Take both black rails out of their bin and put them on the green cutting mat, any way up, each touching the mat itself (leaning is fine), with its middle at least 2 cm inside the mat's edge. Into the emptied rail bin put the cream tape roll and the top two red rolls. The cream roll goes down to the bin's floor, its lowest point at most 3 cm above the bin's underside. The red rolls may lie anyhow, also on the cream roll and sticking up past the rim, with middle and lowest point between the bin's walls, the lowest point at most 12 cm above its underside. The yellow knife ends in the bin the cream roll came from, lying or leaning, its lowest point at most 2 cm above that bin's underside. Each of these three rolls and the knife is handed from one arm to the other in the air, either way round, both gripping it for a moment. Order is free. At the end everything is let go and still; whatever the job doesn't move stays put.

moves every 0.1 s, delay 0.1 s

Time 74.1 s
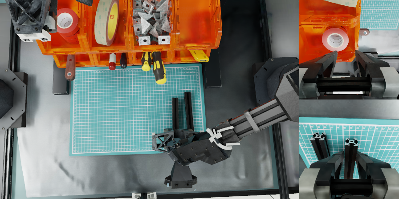C580 R518698256501597524400502496019 L450616311500600501504501400033

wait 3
L502512501
L503524502
L504529503
L503528502
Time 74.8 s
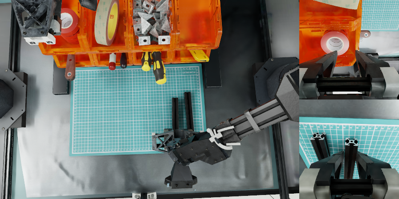C580 R518698256500597523400501496019 L450621312499600500504500400033

L501524501
L500521500
L500511500
L500504500
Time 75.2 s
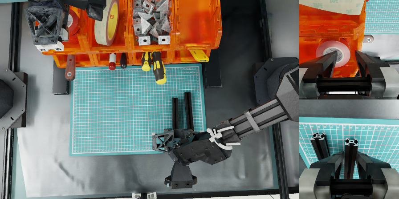C580 R518698256500597523400501496019 L450629312499600500504500400033

R500499500500501500514 L500500500500500500467
R500499500500501500512 L500499500500500500467
R500500500500500500509 L500499500500500500481
L500499500500500500485
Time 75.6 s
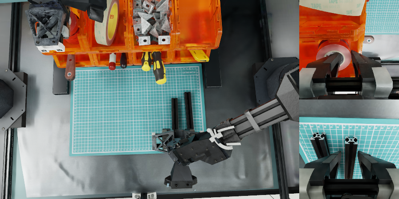C580 R518698256500597523400501497029 L450630312499600500504500400016

L500499500500500500485
L501499501500500499485
R499488501 L501487501
R500476502 L501475501
R500453506 L505467487
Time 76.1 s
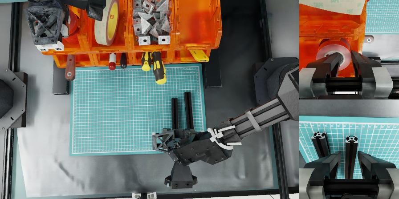C580 R518696256500597524400501497030 L450628312500600500504500400016

R499438510 L510467474
R500429514 L521474453501502499490
R500426519 L530480439501504496490
R500425520 L539489446504511487490
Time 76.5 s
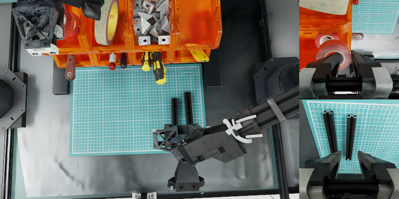C580 R519675258500597524400501495030 L454617303502600501505501400016

R501426520 L545495459506516479490
R501425519 L547498477508517474490
R500425519 L544499487509518472490
R500425519 L541500491509518471490
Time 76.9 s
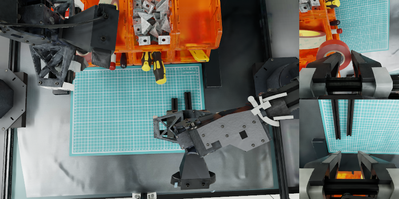C580 R519649264500597523400501495030 L469615291526596506489510401016

R501426520 L540500492508518471490
R496428526498501506500 L538499492508518472490
R490431531496500512500 L536499492507517474490
R481444538493499522512 L527499493505513480490
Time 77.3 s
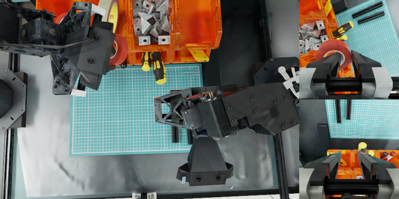C580 R518623270496598521400497494030 L483615290558581507473527407016

R475456541492498528512 L520499494503509486490
R470470541490497533508 L510499496501504492490
R469482538490497533500 L505498499500501496490
R469490535490497531500 L502499499
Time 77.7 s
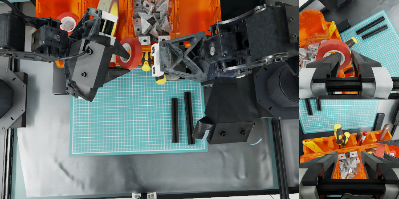C580 R509607283462592510408462493041 L489616288569572504469535412016

R470494533490497529500 L501498499
R476497526492498522500 L501498499
R482499520494500516500
R488503510496500508500
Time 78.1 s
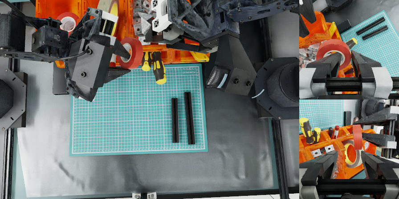C580 R501602294434575499425434495042 L489615288570571504469536412016

R492506503497500502500
R495507502
R496508502
R496507503
